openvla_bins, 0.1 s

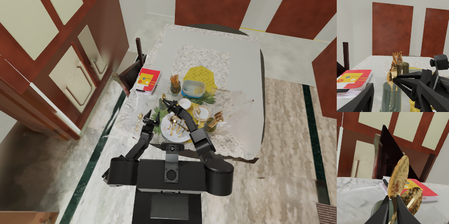R -33 -85 1316, -78 -60 18, 62 -78 10, 9. L -93 1 1205, 30 -92 25, 95 25 -21, 56. Camera 1248, 1 -49 -87

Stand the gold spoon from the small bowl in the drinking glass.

128 128 128 128 128 128 0 128 128 128 128 128 128 143
